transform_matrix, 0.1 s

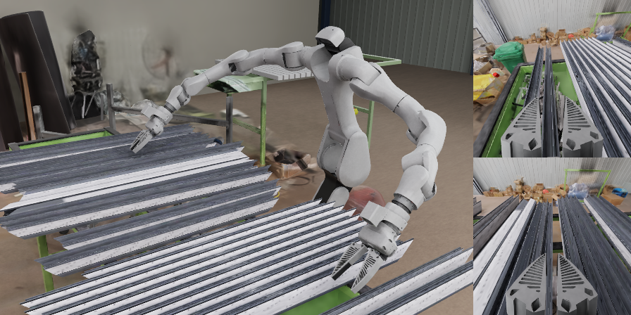R 726 -492 217, 72 16 -67, 21 -98 0, 25. L 385 785 226, 74 18 -65, 18 -98 -6, 63. Camera 1019 1682 955, -33 -88 -34, -94 35 0
right matrix: 0.659 0.213 0.721 0.726 0.145 -0.977 0.156 -0.492 0.738 0.002 -0.675 0.217; gripper: 0.025
left matrix: 0.647 0.183 0.740 0.385 0.076 -0.981 0.176 0.785 0.759 -0.058 -0.649 0.226; gripper: 0.063

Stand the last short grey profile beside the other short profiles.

right matrix: 0.658 0.215 0.722 0.727 0.147 -0.977 0.157 -0.492 0.739 0.003 -0.674 0.192; gripper: 0.026
left matrix: 0.648 0.183 0.739 0.385 0.076 -0.981 0.176 0.785 0.758 -0.058 -0.650 0.226
